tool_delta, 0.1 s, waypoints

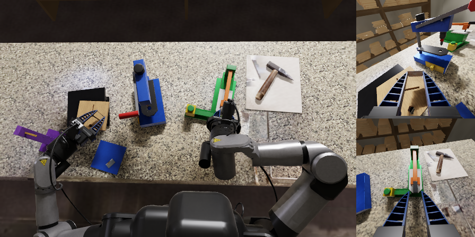R 144 900 282, 15 69 71, 98 1 -21, 31. L -374 935 291, 57 29 77, 76 15 -63, 39. Camera 1083, -4 96 28, 100 4 0

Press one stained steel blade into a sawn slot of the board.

R500499500500501500501 L491487482506504484495
